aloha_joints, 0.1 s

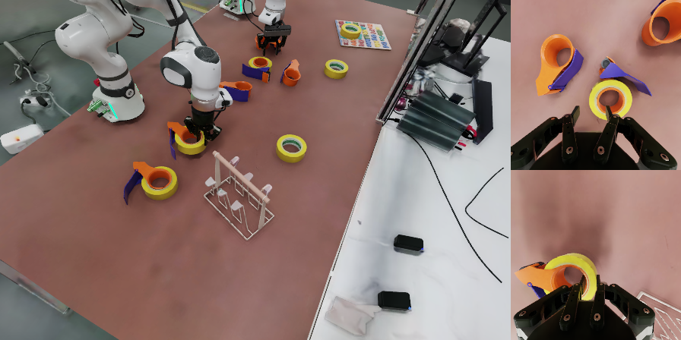R joints -7 4 4 -152 -9 151 -92, 398 -555 72, -9 -5 -100, 99 13 -9, 27. L joints -61 23 9 -122 -7 145 7, 377 87 87, 1 -1 -100, -79 -62 0, 61. Camera 851 -1134 873, -22 55 -80, 89 45 6
[-1.057, 0.407, 0.165, -2.129, -0.124, 2.531, 0.127, 0.68, -0.121, 0.063, 0.062, -2.654, -0.162, 2.628, -1.609, 0.31]

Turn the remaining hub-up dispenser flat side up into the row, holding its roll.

[-1.046, 0.501, 0.146, -2.110, -0.140, 2.615, 0.148, 0.68, -0.116, 0.134, 0.060, -2.623, -0.182, 2.638, -1.588, 0.00]
